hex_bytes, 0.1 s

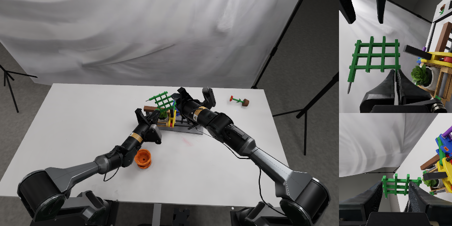R 27 556 445, -55 38 75, 34 92 -22, 42. L -53 634 436, 50 7 86, 32 91 -26, 5. Camera 910, 0 82 57, 100 0 0

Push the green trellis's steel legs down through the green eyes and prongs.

800800800800800800967800800800800800800FFF
